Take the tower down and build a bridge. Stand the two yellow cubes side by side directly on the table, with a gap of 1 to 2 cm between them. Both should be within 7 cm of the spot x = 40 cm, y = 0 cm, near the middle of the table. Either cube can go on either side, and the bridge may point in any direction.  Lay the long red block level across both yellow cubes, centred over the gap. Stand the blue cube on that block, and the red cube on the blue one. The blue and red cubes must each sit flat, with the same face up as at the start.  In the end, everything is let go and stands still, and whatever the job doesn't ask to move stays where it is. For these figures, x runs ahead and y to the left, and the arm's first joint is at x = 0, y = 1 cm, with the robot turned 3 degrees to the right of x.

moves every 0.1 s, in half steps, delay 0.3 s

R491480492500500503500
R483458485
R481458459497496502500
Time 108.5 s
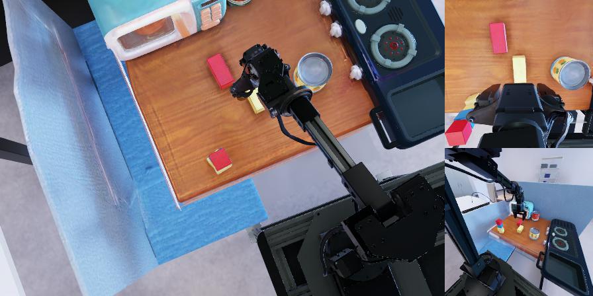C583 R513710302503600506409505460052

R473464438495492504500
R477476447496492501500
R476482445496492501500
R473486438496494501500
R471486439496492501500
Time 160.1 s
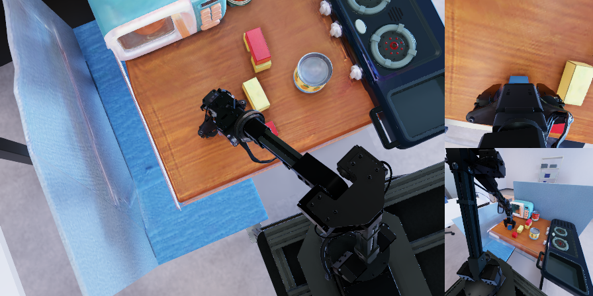C583 R498735289501600500420501440047

R499504496500498500486
R499504496500498500489
R498502497500498500489
R498504497500498500489
R495474504501502502490
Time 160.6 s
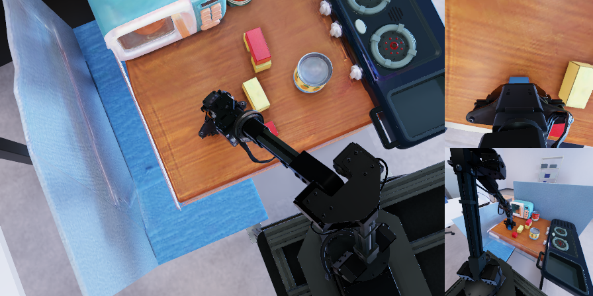C583 R498736289501600500420501440029

R493446508502506503490
R503424520501514502490
R508406537504518505490
R520416555502516506490
R534426574501516504490
R540450578501516502490
R538470576500518500490
R533486560497514500490
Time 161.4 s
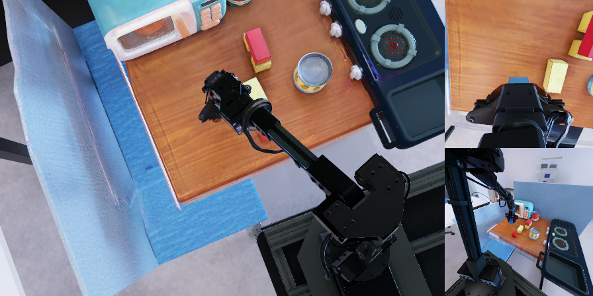C583 R501719298501600500415501447029

R533498560497512500490
R536502563497512500490
R533502563497514500490
R533508553497512500490
R523512540497510500490
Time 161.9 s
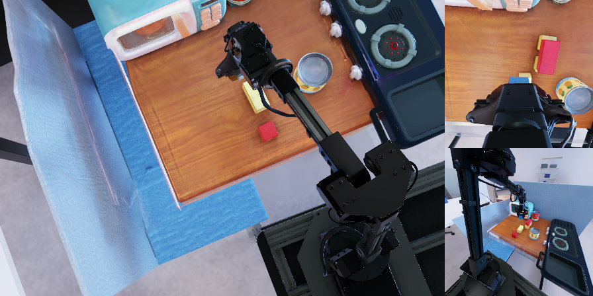C583 R508713314500600502411501455029

R519514531497508500490
R517510525497506500490
R513506517
R510508513498504501490
R506512511
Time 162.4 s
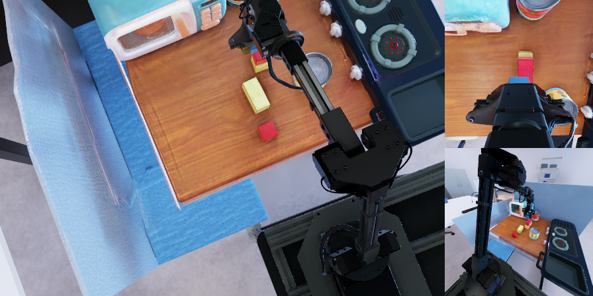C583 R513715324501600501408501462029

R504516509498504501490
R504514512501504502490
R504508509
R502502503
R503500498499500498490
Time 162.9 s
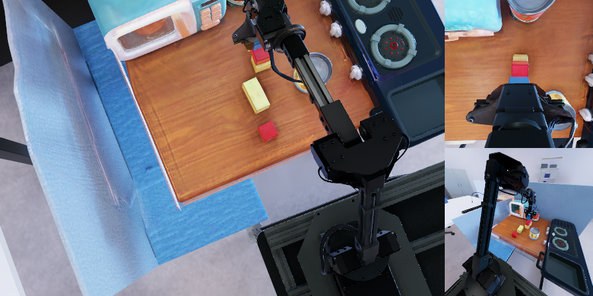C583 R514718326501600500407501463029

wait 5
R502516496500502497490
R501530492499502496490
R498528491
R499524496
R499514498499500498514
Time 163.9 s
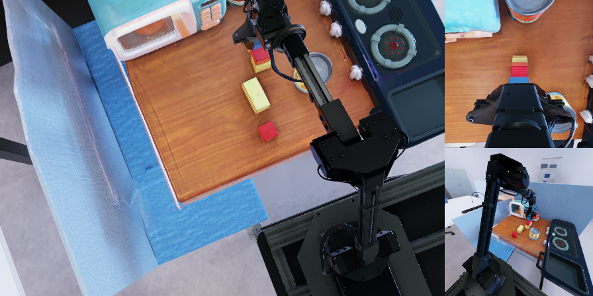C583 R514720326501600500407501464029

R500508500499500498512
R499510498499500498509
R499506498
hold
R499504498
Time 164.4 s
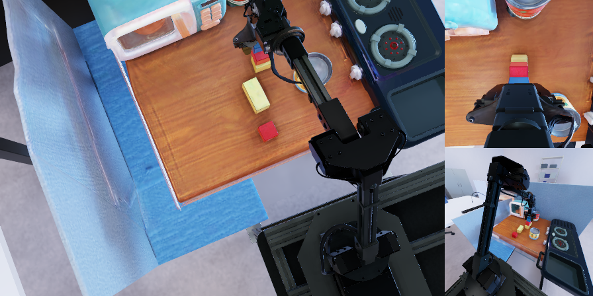C583 R514722325501600499406501465040

R500470503503500500500
R496438505
R501446494502498499511
R502460486502496499511
R504474456500496500507
R506478432503496500500
R502480450504496502500
R498486451504494502500
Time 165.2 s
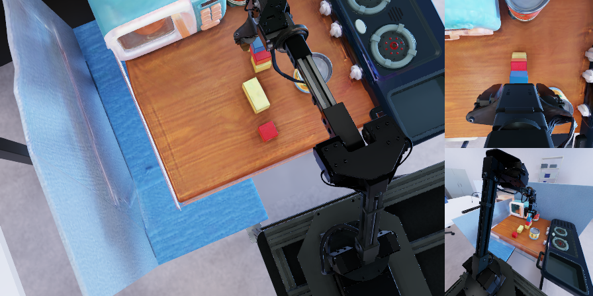C583 R516715322502600498406501465050

R501498439503494500500
R504498426503494500500
R500502427504492502500
R501510429504492502500
R502516430503492500500
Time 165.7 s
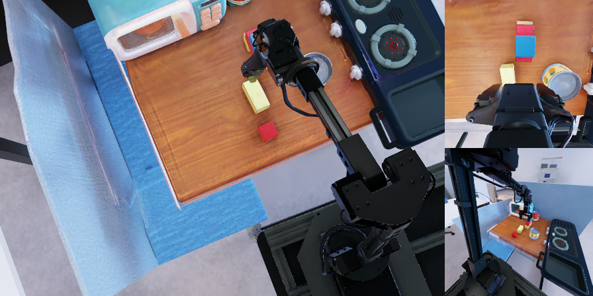C583 R518714307502600498408501462050

R501526436503492500500
R500532447504492502500
R502532456501492502500
R500524467
R497522480
